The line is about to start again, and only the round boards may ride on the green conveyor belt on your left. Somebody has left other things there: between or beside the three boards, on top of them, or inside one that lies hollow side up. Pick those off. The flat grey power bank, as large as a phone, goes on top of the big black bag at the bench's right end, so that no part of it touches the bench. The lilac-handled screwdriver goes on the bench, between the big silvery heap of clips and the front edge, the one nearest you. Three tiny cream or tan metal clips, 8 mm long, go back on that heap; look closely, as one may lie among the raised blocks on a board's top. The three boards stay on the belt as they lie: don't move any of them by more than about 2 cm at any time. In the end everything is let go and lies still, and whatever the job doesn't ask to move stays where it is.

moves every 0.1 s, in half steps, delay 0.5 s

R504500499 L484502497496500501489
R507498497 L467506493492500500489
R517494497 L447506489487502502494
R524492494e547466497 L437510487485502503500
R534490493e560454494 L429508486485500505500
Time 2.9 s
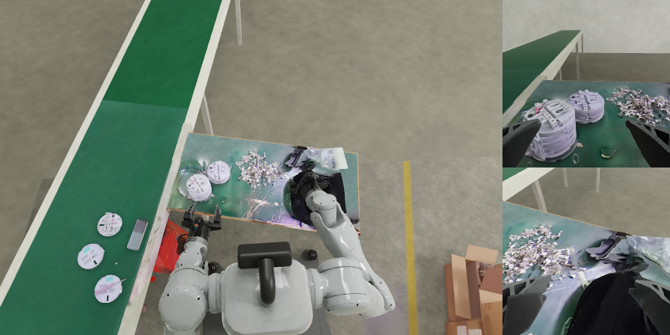C561 R548786397483558580598502519079e593770279 L452783371511525596599501488079e441761229

R543492490 L427510486483500505500
R549490487 L425508485483502505500
R556488487 L425510487483502505500
R562486484e553438472 L424512485483500505500
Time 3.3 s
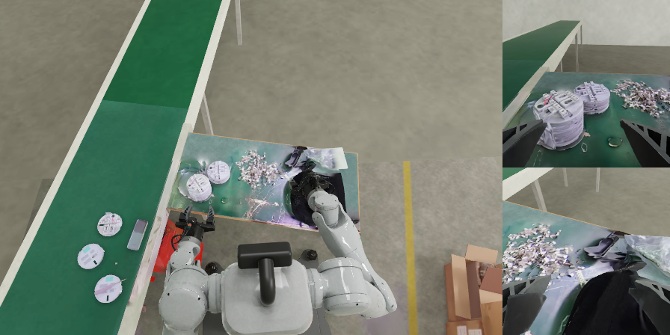C561 R550785397483558580598503519079e595768278 L445785369512532594599500487068e438759228

R567484483e553430468 L425512485485500505500
R573486482 L425512487485500505500
R573486482 L427514486483500503500
R547494487 L453508493489500502500
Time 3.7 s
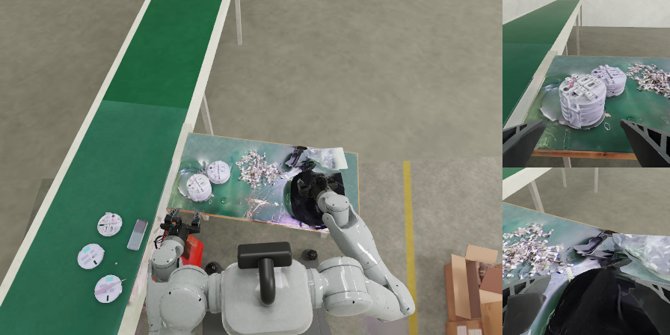C561 R558783395483558580598503520079e605760275 L431787366513544589599500485068e431757229

R549494487 L454508493491500502500
R558488485e511466467 L445512489485502501500
R551490490e511470478 L453510491489500504500
R549492487 L453510491491500504500
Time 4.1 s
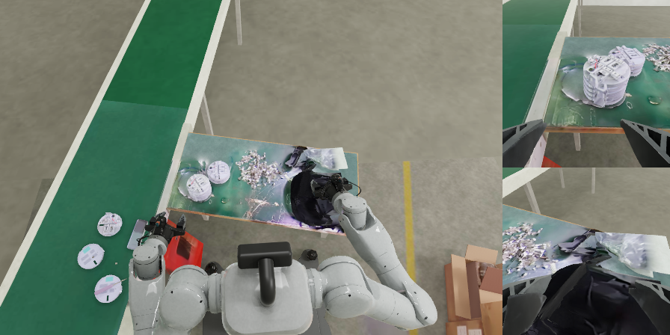C561 R573779391482558580598503520079e613748267 L415790363513556582599500484068e423755231

R558488483 L444516487485502501500
R551490490 L453512491489500502500
R549492489 L453514491489500502500
R556488485 L444520485485500501500
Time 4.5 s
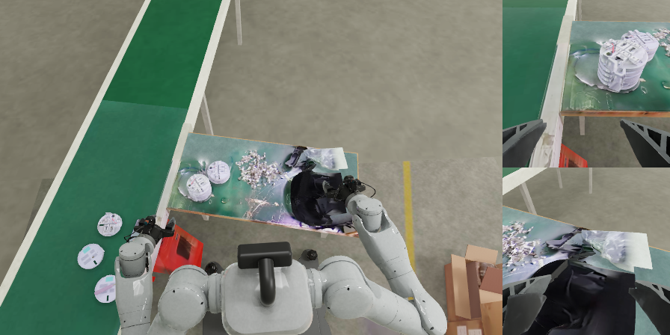C561 R582778389483558580598503519079e614744262 L407792361513561578599500483068e417752233

R568488485 L427524486483500505500
R562490484 L432528484483500505500e455464522
R554490486 L434530485483500503500
R545490491 L442532486485502501500
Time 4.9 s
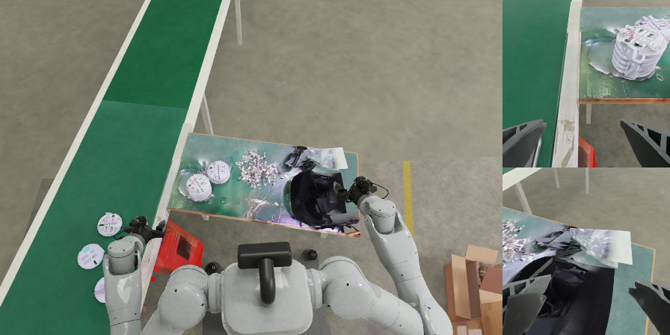C561 R591775387482558580598502520079e615741258 L398794359513567573598500482068e411749236

R530494494 L459522490491500502500
R521494496 L471524490493500503500
R517496497e505486495 L477526493494500501500
R515496497e505486497 L479524494494500501500
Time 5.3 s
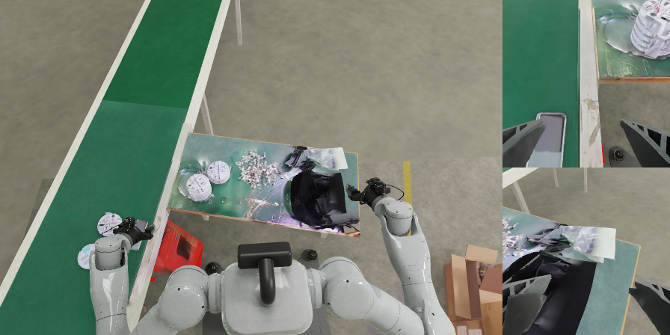C561 R602773384482558580598503520079e614738254 L386800356512576564598500481068e404744239

R511498496 L484518497496502501500
R507498497 L490510498
R504498499 L494510499
R504498501 L496514501498500500500
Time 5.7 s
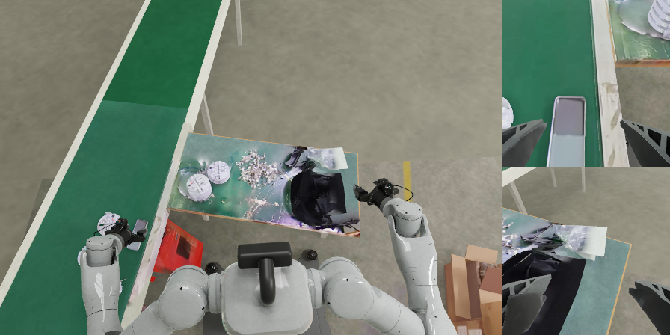C561 R608772382483558580598503519079e614737253 L378804355512580559598500481068e399740243

R504498501 L494516499
R504498501 L494512501
R504498501 L496514499
R504498499 L496510501
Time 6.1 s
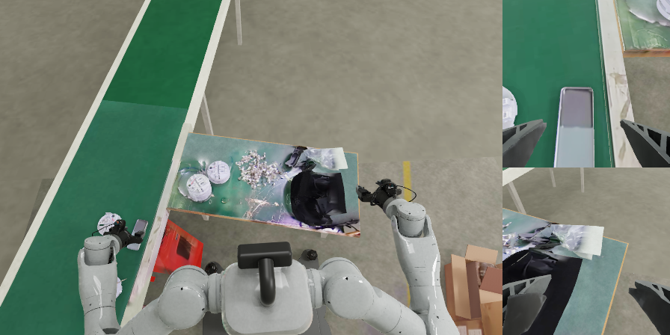C561 R610771382483558580598502519079e615736252 L375808354512581557598500480068e398739244

R502498500 L496506499
hold
hold
hold
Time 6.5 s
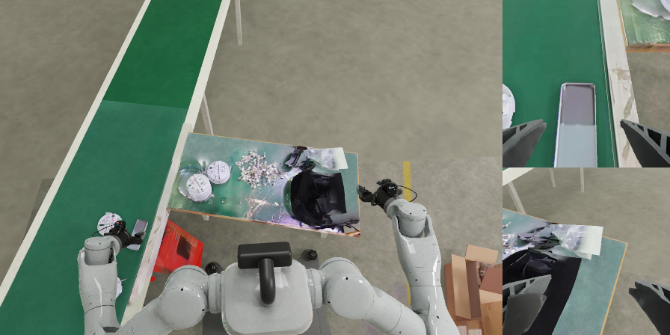C561 R610771382483558580598503519079e615735252 L374810354512582557598499480068e397740245

L495514503
L493528505
L493540503
L493544503
L495538503
L498532502
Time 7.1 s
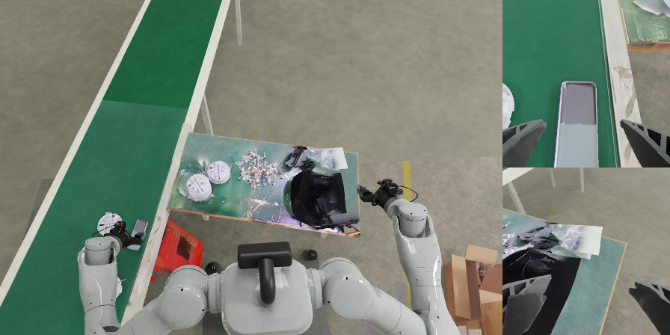C561 R611771382483558580598502519079e615735252 L374812354512581557598499480068e397740246

L500522502
L500516500
L498506500500500502460
L498502500498500502460
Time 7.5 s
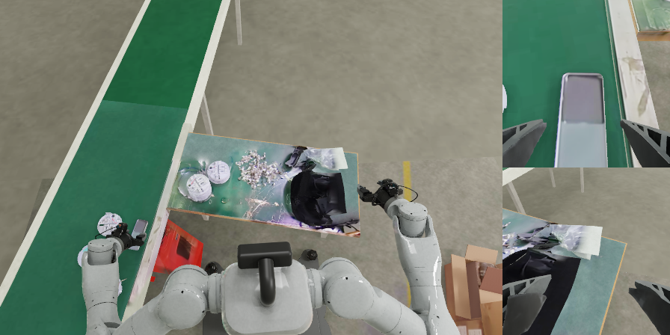C561 R611771382483558580598502519079e615735252 L373819354512581557598500480068e397742248

L500500500498500500460
L500500500500500500460
L500500500500500500460
L502500500500500500460
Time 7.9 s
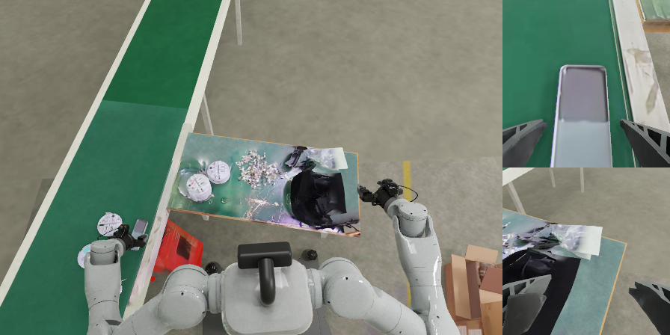C561 R611771382483558580598502519079e615735252 L373824355512582557598500480061e397743250

L502492500
L500482500
L500468502
L500460502
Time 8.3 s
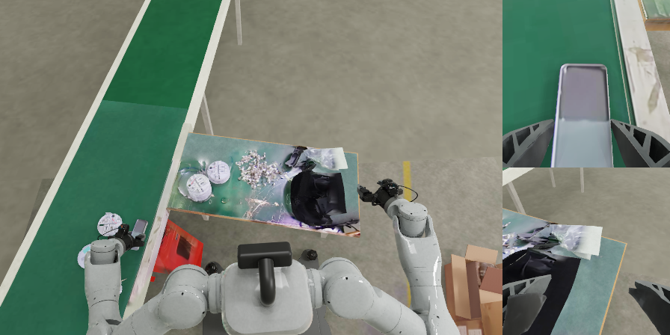C561 R611771382483558580598502519079e615735252 L372824355511582556598500480049e396743250

L501472504
L501488504
L502496502
hold
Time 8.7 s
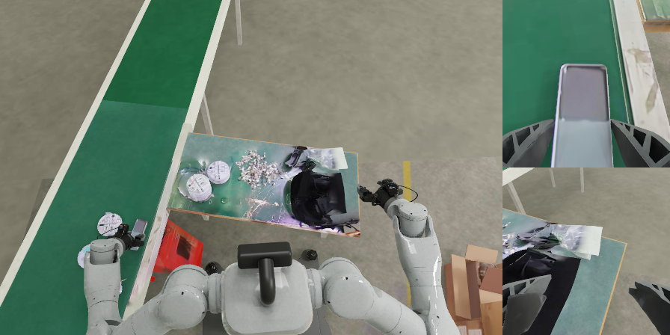C561 R611771382483558580598502519079e615735252 L372822354511582556598500480049e396742250

hold
hold
hold
hold
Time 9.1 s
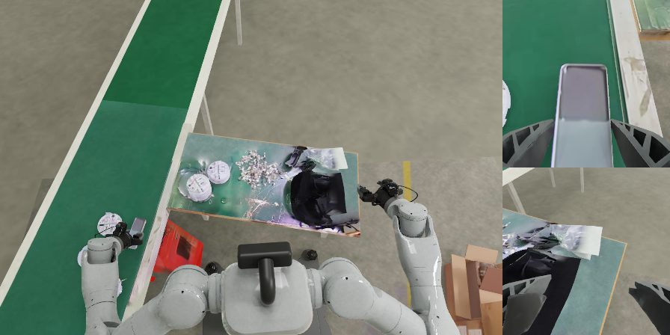C561 R611771382483558580598502519079e615735252 L372818354511582556598500480049e396741249

hold
L504484501
L505468503500502500490
L517456516502510500490
L527452526500516500490
L540460536500520500490
L545468542502524500490
L551478543502526500490
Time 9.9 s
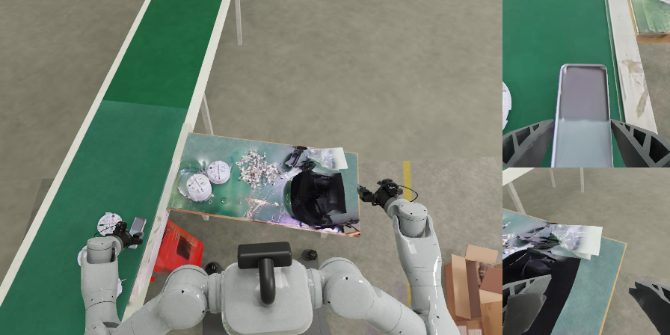C561 R611771382483558580598502519079e615735252 L373816355511582556598500480049e396740249

L552480545502526500490
L555484544500526500490
L553484541500524500490
L553486539500524500490
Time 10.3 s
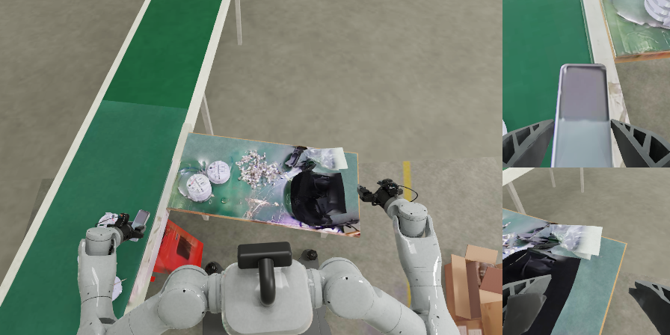C561 R611771382483558580598502519079e615735252 L379807360518582554595500468049e393736252

L554488537500524500490
L554488535500524500490
L554488535500522500490
L555490533502520502490
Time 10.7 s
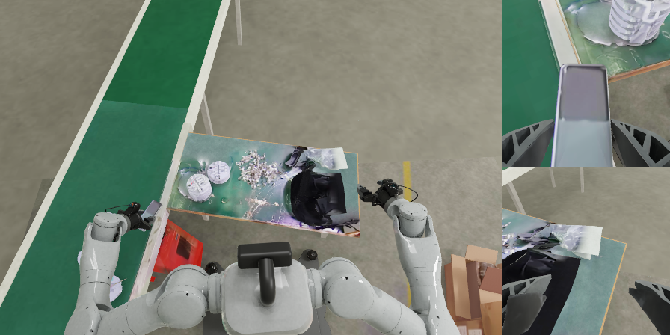C561 R611771382483558580598502519079e615735252 L391803369528582550587500451049e388732261

L553492529502520502490e505528536
L561488531502520500490
L568482536503518496490
L567482532502518498490
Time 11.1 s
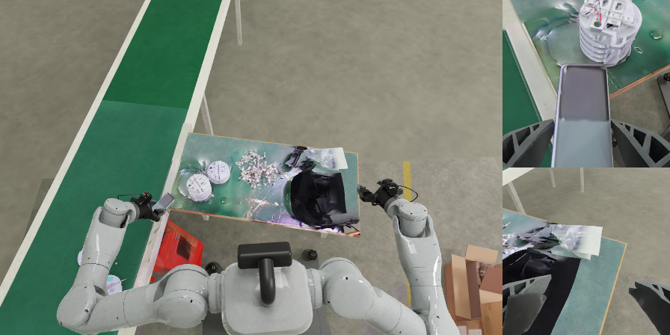C561 R611771382483558580598502519079e615735252 L403800377538581545577499436049e384725271

L568488528502516498490
L571490522502514498490
L575492515502512498490
L574496509502510498490
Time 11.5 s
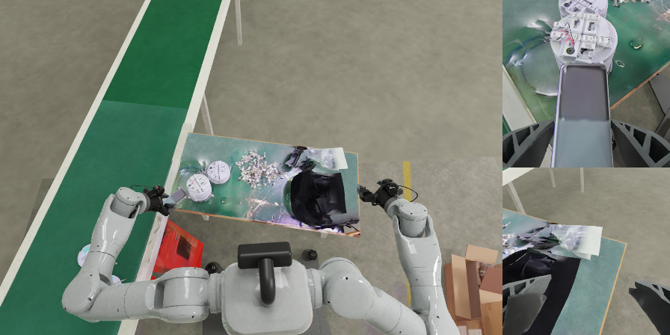C561 R611771382483558580598502519079e615735252 L415798382543582538567499426049e385728279

L574498507502510498490
L574498507502508498490
L575498505500508498490
L573498504500506500490
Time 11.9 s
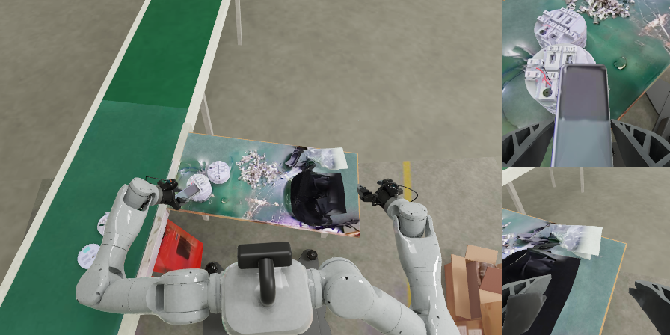C561 R611771382483558580598502519079e615735252 L429796386548581534559500419049e388736286

L573498504502506500490
L575498505
L575498505502504498490
L576496505
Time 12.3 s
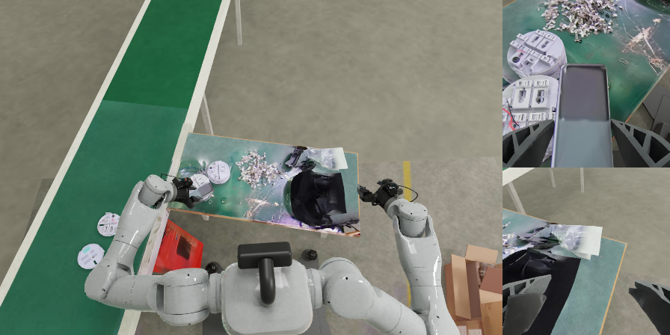C561 R611771382483558580598502519079e615735252 L443796387550580531553499416049e391741290

L573498504502504500490
L575498503
L575496505
L575496505500502498490
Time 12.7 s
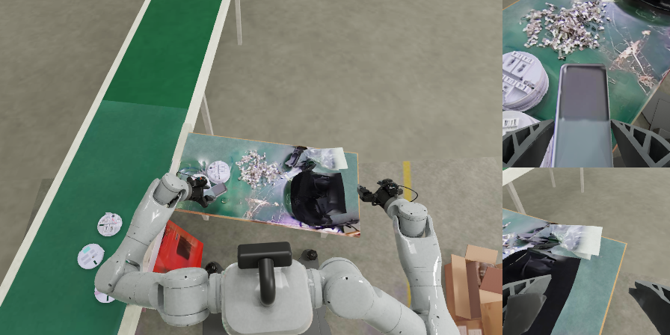C561 R611771382483558580598502519079e615735252 L458796388551580530551499414049e395746295

L575496505
L575498505
L575496503502504498490
L575496503
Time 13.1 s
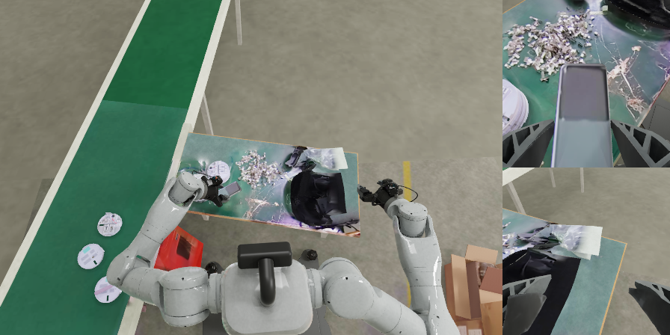C561 R611771382483558580598502519079e615735252 L472796388552580529550500413049e400752300

L573498504
L571500504
L566502505
L568500505
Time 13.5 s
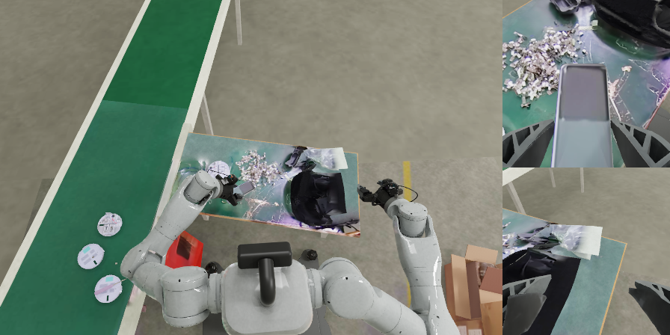C561 R611771382483558580598502519079e615735252 L489795389553580529548499413049e408756308

L571498504502500500490
L571498504
L571500504
L571500504
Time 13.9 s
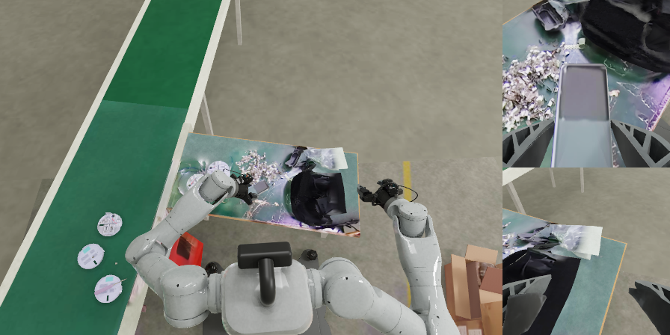C561 R611771382483558580598502519079e615735252 L502795389554579529549499413049e411753315

L571498504
L573498504502500500490
L572498506
L571500504
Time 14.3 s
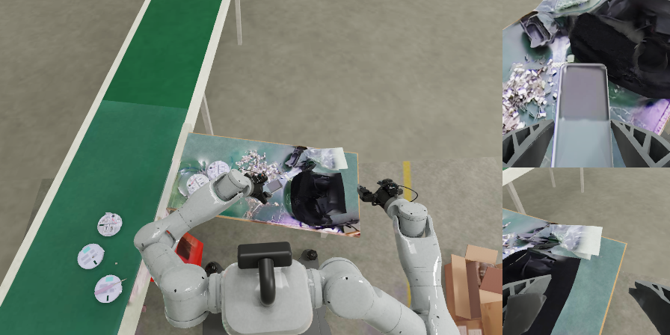C561 R611771382483558580598502519079e615735252 L516795390554579529549499413049e418751324

L571498504502498500490
L571498504
L573498504e556484525
L570498506e556478527
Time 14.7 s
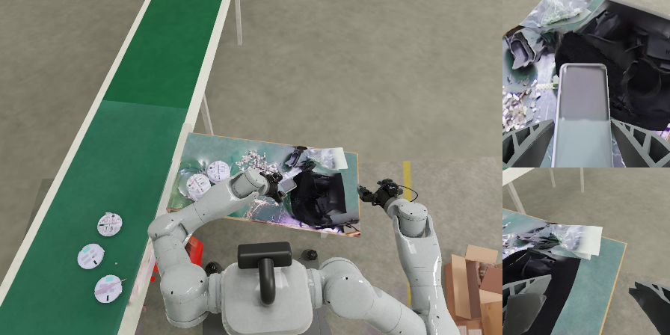C561 R611771382483558580598502519079e615735252 L531795390554579530549499413049e428750331

L570498508
L572498506502500498490
L573498504
L566504507e558470518
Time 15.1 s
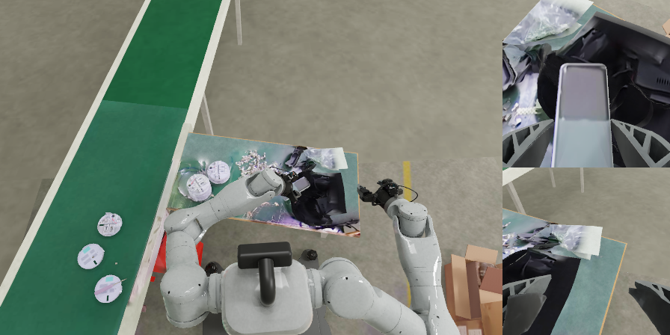C561 R611771382483558580598502519079e615735252 L545794390554579530550499413049e440751335

L562506506e554464517
L537504509505498503490
L529508506
L530514504e529480506
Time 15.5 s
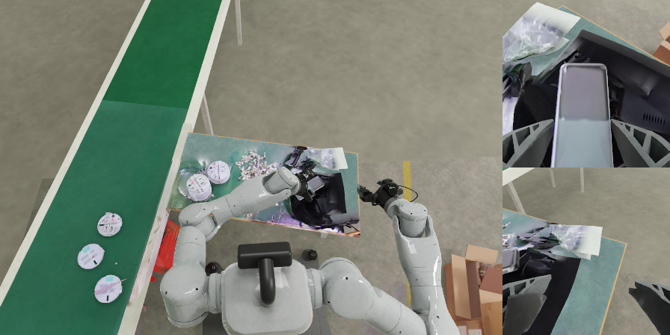C561 R611771382483558580598502519079e615735252 L560794391555578530550498413049e452748339

L528514502e527474507
L519510506
L513504505
L510506502
